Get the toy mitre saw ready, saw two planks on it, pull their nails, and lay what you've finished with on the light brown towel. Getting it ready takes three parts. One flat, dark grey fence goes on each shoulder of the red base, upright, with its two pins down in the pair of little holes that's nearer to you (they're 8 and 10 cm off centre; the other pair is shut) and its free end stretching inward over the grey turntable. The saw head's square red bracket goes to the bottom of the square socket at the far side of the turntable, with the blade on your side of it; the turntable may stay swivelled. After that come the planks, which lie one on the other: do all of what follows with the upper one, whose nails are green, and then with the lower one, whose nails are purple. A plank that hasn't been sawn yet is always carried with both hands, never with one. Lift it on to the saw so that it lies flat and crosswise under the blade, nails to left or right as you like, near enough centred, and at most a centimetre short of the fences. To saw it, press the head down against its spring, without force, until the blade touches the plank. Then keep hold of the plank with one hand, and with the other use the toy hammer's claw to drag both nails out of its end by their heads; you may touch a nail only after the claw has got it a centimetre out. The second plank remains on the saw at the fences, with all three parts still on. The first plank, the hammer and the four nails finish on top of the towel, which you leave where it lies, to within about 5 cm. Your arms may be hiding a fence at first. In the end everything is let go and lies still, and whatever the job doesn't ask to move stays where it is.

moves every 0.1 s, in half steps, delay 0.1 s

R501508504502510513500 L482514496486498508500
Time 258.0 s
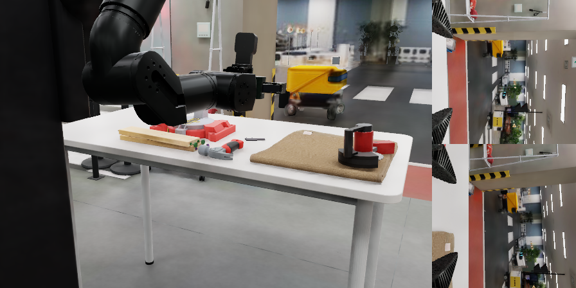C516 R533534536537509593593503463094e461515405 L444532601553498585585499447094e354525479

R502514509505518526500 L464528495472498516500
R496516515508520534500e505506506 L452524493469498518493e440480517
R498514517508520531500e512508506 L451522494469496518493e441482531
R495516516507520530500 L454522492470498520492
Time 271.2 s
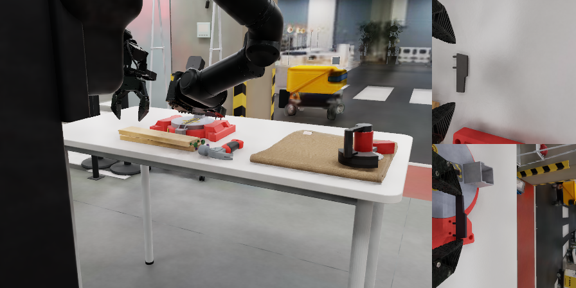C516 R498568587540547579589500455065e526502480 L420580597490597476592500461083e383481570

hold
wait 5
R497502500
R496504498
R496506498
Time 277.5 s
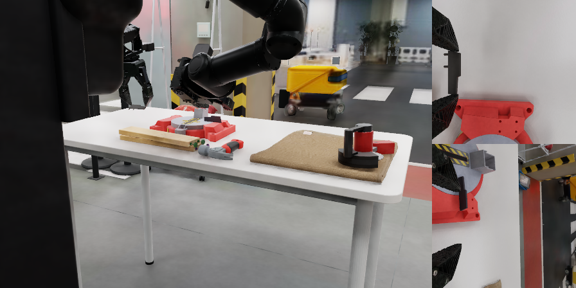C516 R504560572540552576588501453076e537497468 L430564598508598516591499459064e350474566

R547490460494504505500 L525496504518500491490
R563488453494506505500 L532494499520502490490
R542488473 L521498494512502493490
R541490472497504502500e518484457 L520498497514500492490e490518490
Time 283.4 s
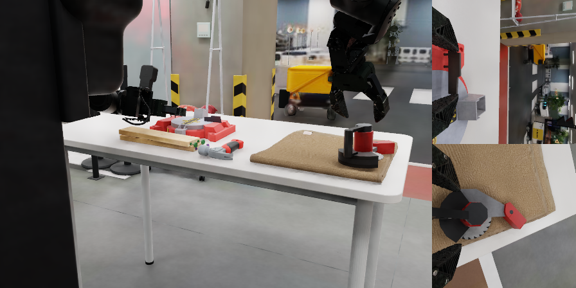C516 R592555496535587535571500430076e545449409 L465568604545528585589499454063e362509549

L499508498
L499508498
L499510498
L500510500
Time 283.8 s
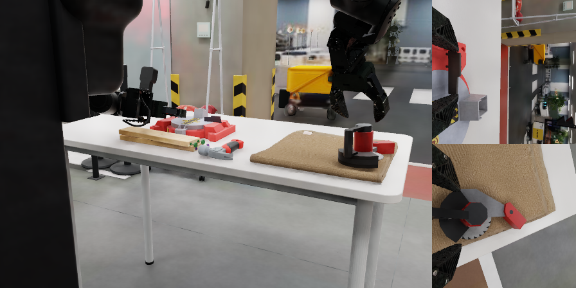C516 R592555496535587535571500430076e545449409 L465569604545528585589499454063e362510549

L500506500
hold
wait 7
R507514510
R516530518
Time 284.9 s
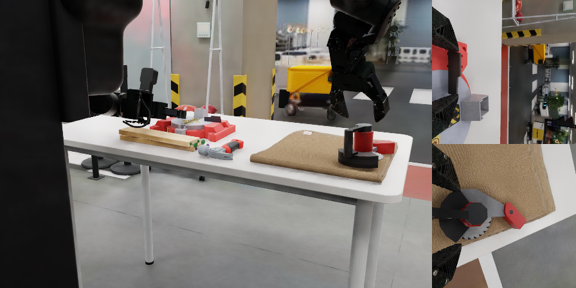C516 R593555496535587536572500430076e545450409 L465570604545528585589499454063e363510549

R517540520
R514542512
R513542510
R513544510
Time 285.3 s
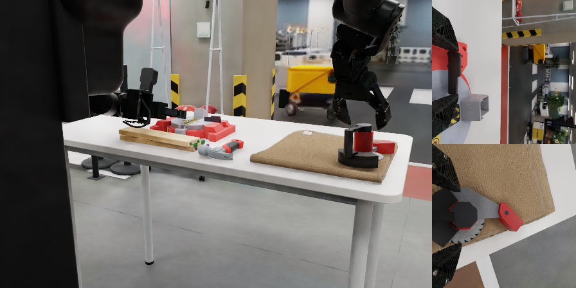C516 R596562501535586536572500430076e548455414 L465570604545528585589499453063e363510549

R508528504497498500460
R500512497497498500460
R498504494498500501460
R496504495500500500460
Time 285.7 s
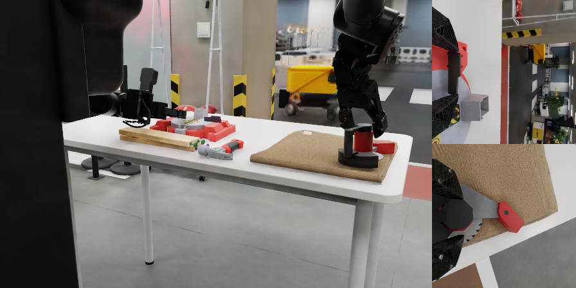C516 R598566502535586536572499431048e549458417 L465570604545528585589499453063e363510549

R499504496500500500460
R498504494498500501460
R498502494498500501460
R498478494
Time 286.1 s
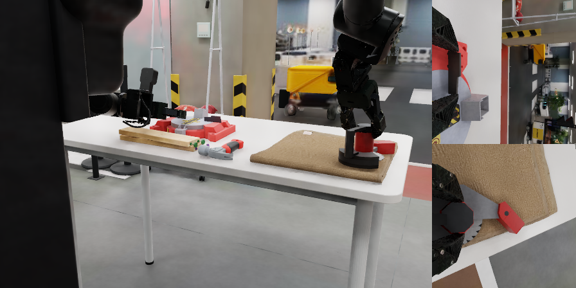C516 R598566502535586536572500431044e549457416 L465570604545528585589499453063e363510549

R496454495
R504434499
R507428502
R506456501
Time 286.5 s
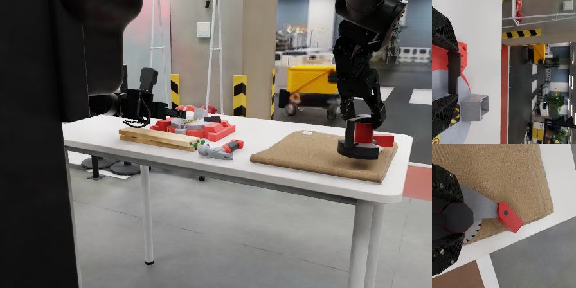C516 R597558501534587535572500431044e548455414 L465570604545528585589499453063e363510549

R504482502
hold
hold
R498472501500502500490 L499502498501500502514
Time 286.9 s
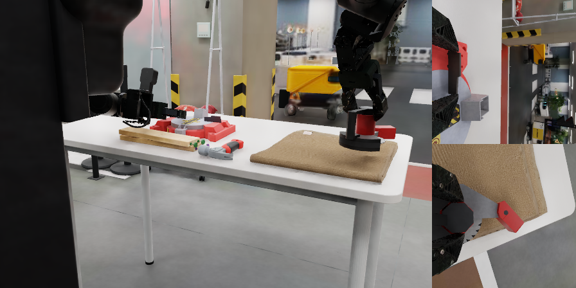C516 R597554502535587536572500431044e547453413 L465570604545528585589499453063e363510549

R494444505500502503490 L499502498501500502514
R476446525503502510490 L493484488500500500511
R458466541506504518490 L490460480500498497505
R451484544504504519490 L490454477
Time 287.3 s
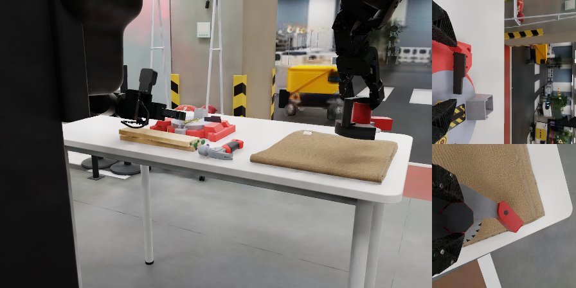C516 R593547504530589536571504430044e547452413 L463570601544529585589500454076e361510549

R453488545504504519490 L494456482502504499500
R450488547506504521490 L492460486503506500500
R444490549507504522490 L490458490503506500500
R466492531505504514490 L495468494
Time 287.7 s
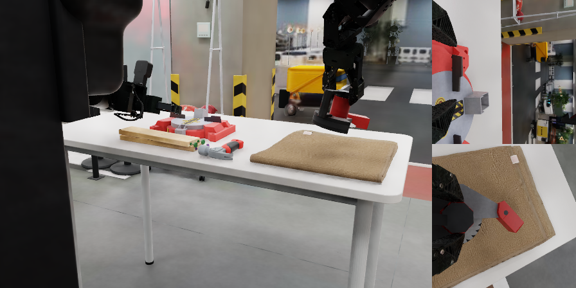C516 R582545513517591538567518428044e549454416 L461564597546530583587501451076e356506550

R466494531502504513490 L495480496501510502500
R456492538503504518490 L491490494499518506500
R441490551505504524490 L484490495499520508500
R466492531504502515490 L492486499501512504500
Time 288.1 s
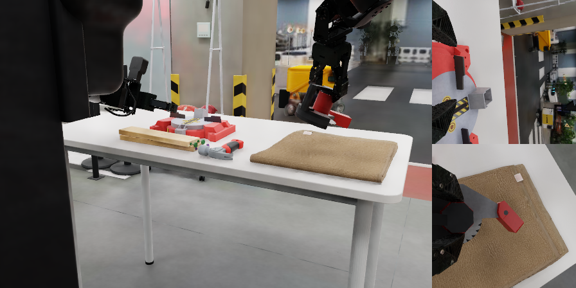C516 R573544520507592540562527426044e550457420 L459563594553533578582504443076e350501552

R467492532505502514490 L493486498502514503500
R454492539504504519490 L492490493499520506500
R440490550505504524490 L483490498500520507500
R465494534502504513490 L494484502502512503500
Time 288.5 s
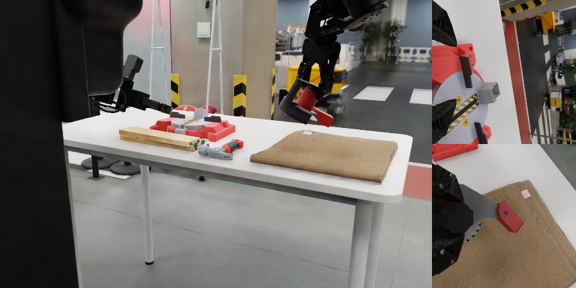C516 R564542528496591542556537426044e551459424 L456564592560538570574507433076e344495553

R467492532502504513490 L493488500501512504505
R453490540504504519490 L494488495499520506505
R440490550507504522490 L485488496500522507500
R466494531504504515490 L493486500502512503500e478482494
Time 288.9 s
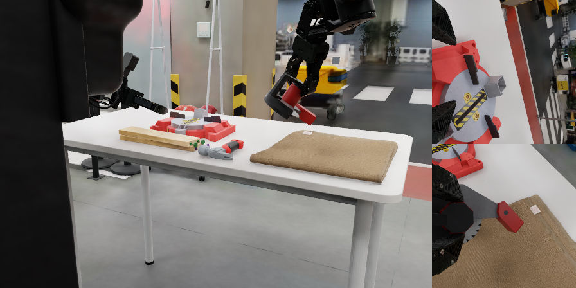C516 R555541535486588545548546425044e552462428 L454564590566542562565509424080e339490553

R464496529504504515490e499524516 L494486499502512503500
R453496537503504520490e500530520 L495488494499518506500
R436492548506504525490 L486490498500520507500
R463496530504504515490 L494486502502514503500
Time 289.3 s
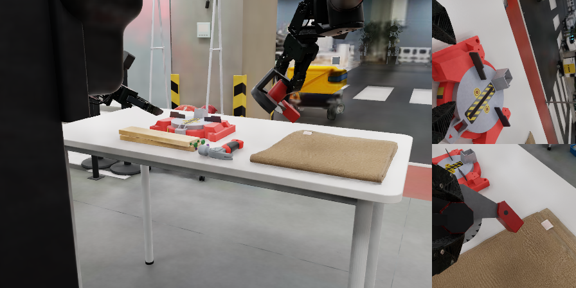C516 R546540543476585548540553425044e552467432 L451565588571547553555511417081e334485552

R463494530504504515490 L494488502504514505500
R449492538503504520490 L494488495502520506500
R437492547505504524490 L489486498500520507500
R462496529504502515490 L492486503502512503500
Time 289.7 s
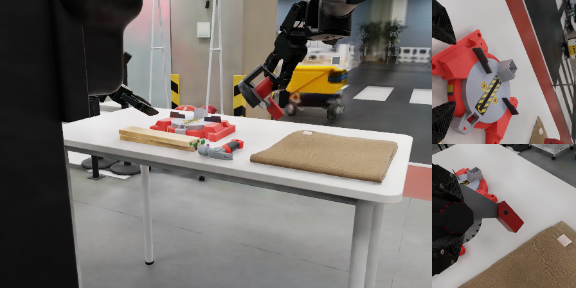C516 R537538550467580551530560426044e552470436 L449565586574552543543513411081e331481551

R462496529502502516490e493530518 L495486504502514503500
R452494539503504520490e492538523 L494490495500520507500
R434490549506504525490 L487488500502520509500
R460494530505504516490 L497486502504514502500
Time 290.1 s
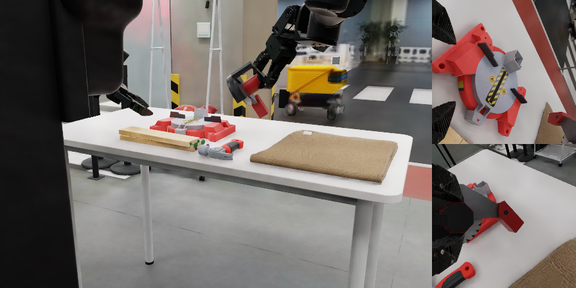C516 R528537557458574553520564426044e551476440 L446566584575557533531513406081e329477551

R463494530504504515490 L495486504504514502500
R453492540504504519490 L492490499502518506500
R434488549506504525490e480552530 L487490502502520509500
R460494530503502518490e480546517 L496488505502514503500
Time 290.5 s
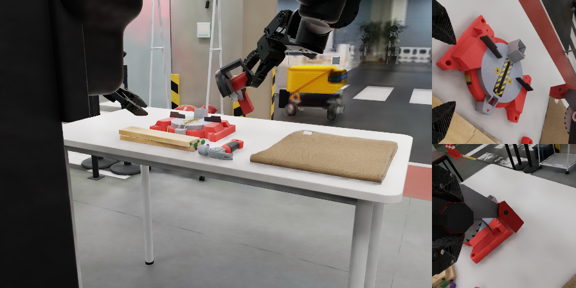C516 R519536565451567556510568428044e550481445 L443566582576561523519513403081e327474550

R460492530503504518490 L495488506504514505500
R453488540506506521490 L492492499502518506500
R435488546506504525490 L490488503503520508500
R459494528502502516490e471550522 L495490506504514505500
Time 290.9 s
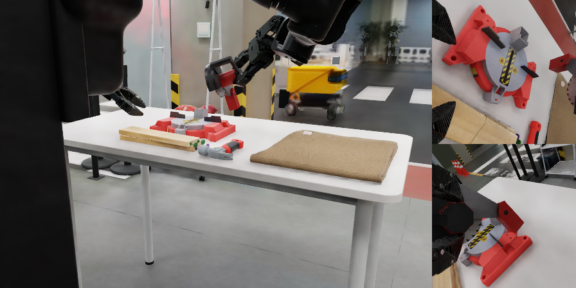C516 R509534572445558560498571430044e546489449 L441566579575565512506512401081e326472550

R462494529502502516490e464556519 L496488508502514503505
R452488543507506522490 L490492500502518506505
R439488548506506525490 L487492502503520508500
R460492530503502518490e461546522 L495490506504514505500
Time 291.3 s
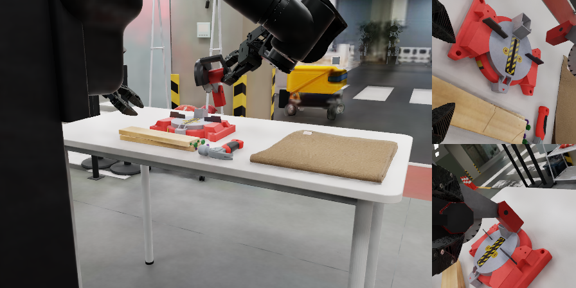C516 R500533579439549563487572431044e540498454 L438566577572569502493510401084e326471550

R459494528503502518490e450554523 L495490506502516506500
R453492540505506524490 L489492498500522507500
R447492539506504521490 L492492503502522506500
R468512524502502513490e451538521 L487494500502526509500
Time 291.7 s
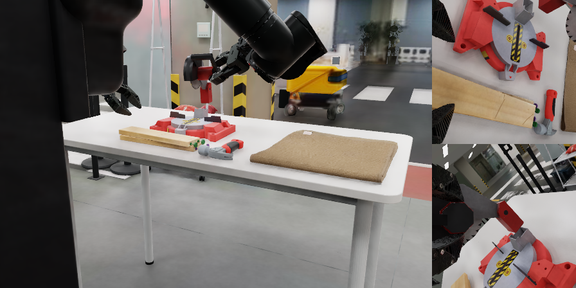C516 R491532586435539565477571434044e531507459 L435567576567573492480508402086e326470551

R482532513500502507490e449540515 L485492494501532512500
R492522506502502506490 L482494496501532512500
R498504501 L482494496501534512500
R501492502 L486502498501528512500
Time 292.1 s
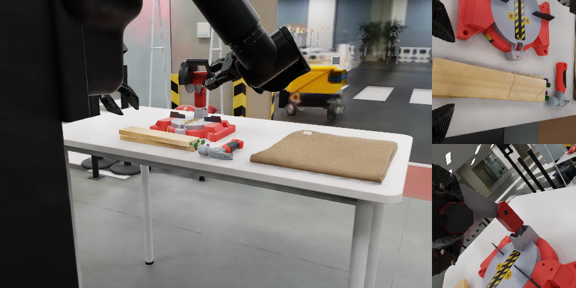C516 R488537589434537566473570434044e524513462 L430567572557579476458502409086e328470553

R498494501e475518504 L493508500502522509500e514516509
R498494501e469522506 L497506502502514503500e508514504
R497492502 L502506506
R500494500 L504510505
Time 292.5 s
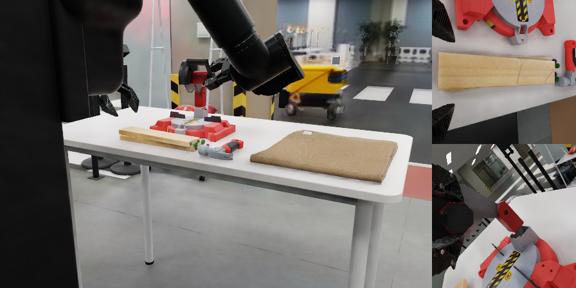C516 R488537589434536566473570434044e521515463 L427569571549582469447499415086e331472555

R497496500 L504514505
R497496500e478514504 L504512505
R497496500e474516505 L505512506
R496492501 L505512504
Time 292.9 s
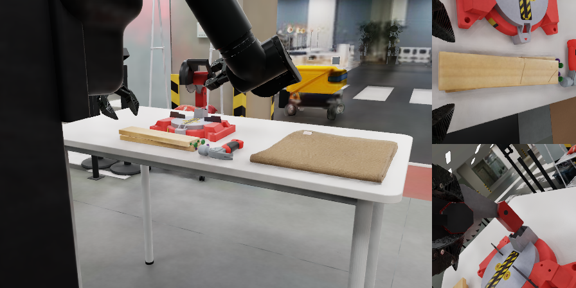C516 R488537589434537566473571434044e519516463 L427572571548582468447499415086e332473555

R500494500 L504506505
R497496500 L504500505
R497496500 L505496506
R497496500 L506496505
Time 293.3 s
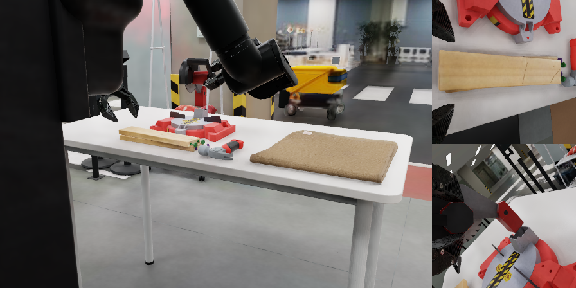C516 R488537589434536566473571435044e517517463 L427573571548582468447499415086e332474555

R497496500 L506496505
R497496500 L506496505
R497496500 L505496506
R498496501 L505496506
L505496504
L505496504
L504496505
L504496505
L504496505
L504496505
L504496505
L502496503
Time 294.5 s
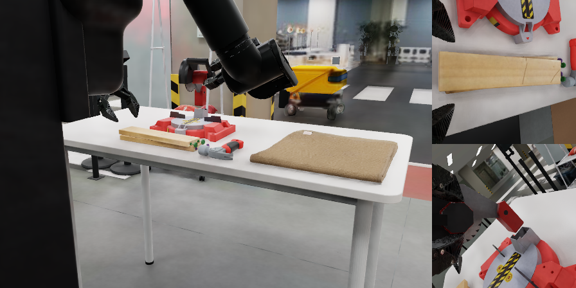C516 R488536589434536566473571435044e517517463 L427573571549582469446500416086e332474555

L502498503
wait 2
R503506498496502501490
R505514496494502502490
R504520495
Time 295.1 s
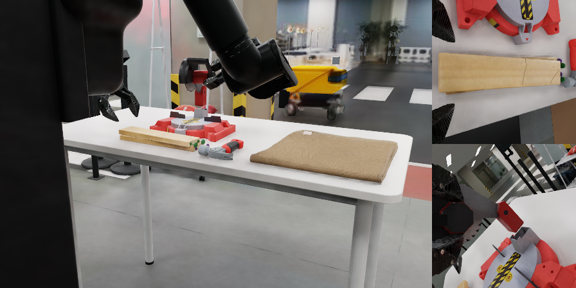C516 R488536589434536566472570434044e517517464 L428573571549582469446500416086e332474555

R504524495
R500524497e484508505
R499526498e480510507
R499524498
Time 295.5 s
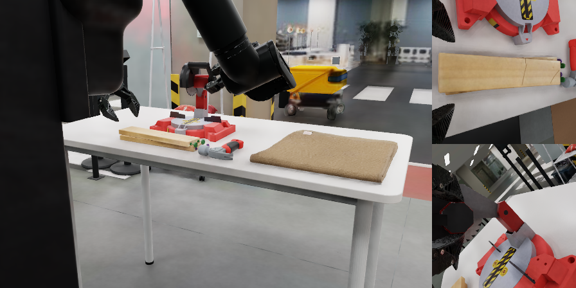C516 R489540589434537566472569434044e516518464 L428573571549582469446500416086e332474555

R503524498
R502516499
R499514498
R498514501
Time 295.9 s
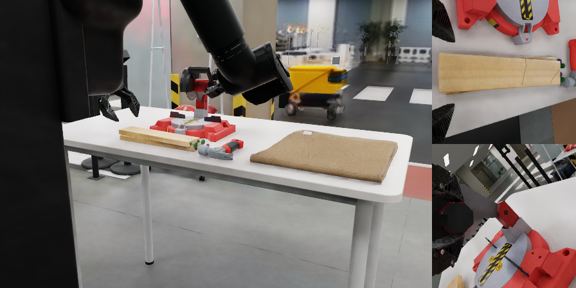C516 R489544588434536566471569433044e515518465 L428573571549582469446500416086e332474555

R498516501
R498516501
R500516500
R500516500
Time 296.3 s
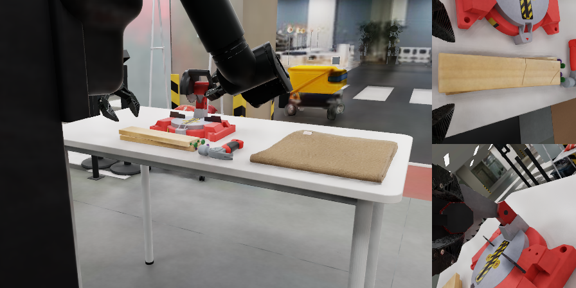C516 R489546589434536566471569433044e515518465 L428573571549582469446500416086e332474555

R500510500
R498504501
R498504501
R499504498
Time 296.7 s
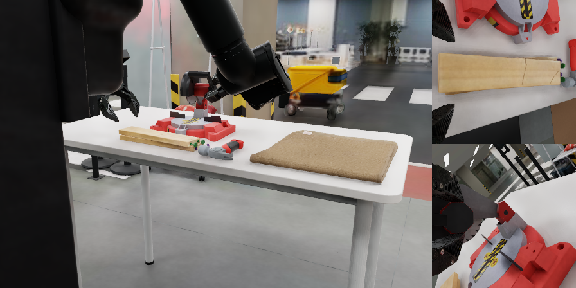C516 R489547589434536566471569433044e514518466 L428573571549582469446500416086e332474555

R499504498
R499504498
R499504498
R499504498
R499504498
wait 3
R499502498499500498531 L502488499492502489500
R499502498499500498531 L503478498484502475500
R524496482498500501529 L496480501480498473500
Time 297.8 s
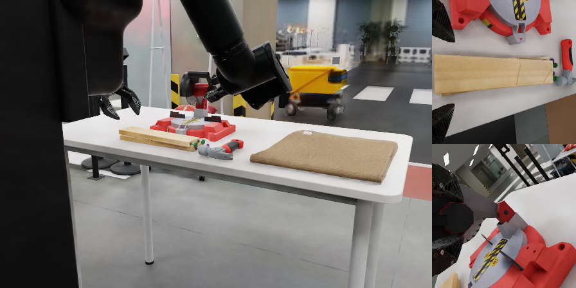C516 R489547589434537566472569434052e515518465 L429570571554577465445501417086e332474555

R549492466498500501515 L490484500478498474500
R568490457499502498505 L493492500482498476500
R565488457 L494504499486498481500
R561490457500498497500e508500484 L495526496491498492500
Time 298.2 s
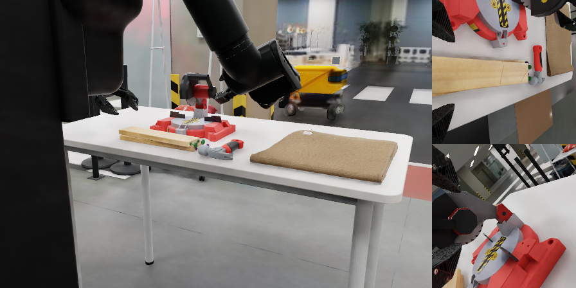C516 R497545583434536566471569433074e518517462 L429566571567560457446501416086e333478555

R558494461e502500493 L496544498
R536498471507492492500 L496530495
R514508472514484485500 L495514496
R499514476516480481500 L496504498
